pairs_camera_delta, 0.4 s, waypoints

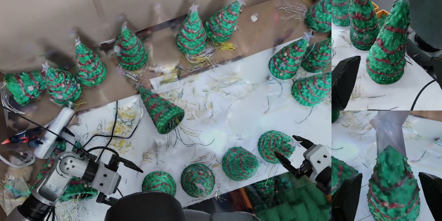R 333 99 734, -53 -55 65, 79 -60 13, 64. L -84 195 680, 82 43 38, -38 90 -22, 81. Camera 855, 0 -22 -97

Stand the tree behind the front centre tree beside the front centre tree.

R: position x=+2 y=+8 z=+3 rotation rx=-1.6 ry=+0.2 rz=+1.0 grip=+1 | L: position x=+0 y=+0 z=+0 rotation rx=+0.0 ry=+0.1 rz=+0.0 grip=+1
